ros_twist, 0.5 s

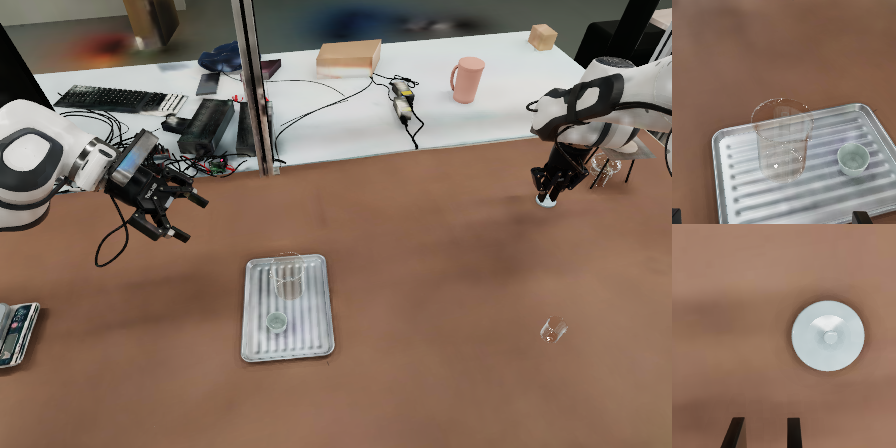R 664 -673 68, 0 0 -100, -9 -100 0, 27. L 612 151 199, -28 -74 -61, -93 36 0, 88. Camera 0 0 810, 67 -13 -73, -20 -98 0

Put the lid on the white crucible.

right_twist: {linear: {x: 0.016, y: -0.053, z: -0.001}, angular: {x: 0.00, y: 0.00, z: 0.00}}
right_gripper: {position: 0.027}
left_twist: {linear: {x: 0.000, y: 0.000, z: 0.000}, angular: {x: 0.00, y: 0.00, z: 0.00}}
left_gripper: {position: 0.088}
